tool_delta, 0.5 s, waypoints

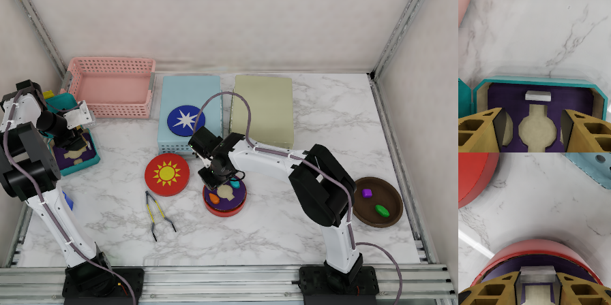R -27 919 453, -15 97 19, 78 0 63, 25. L -442 899 584, 30 92 24, 45 8 -89, 42. Camera 969, 1 86 51, 100 -1 0

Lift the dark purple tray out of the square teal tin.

R505498509500499499475 L500500500500500500499
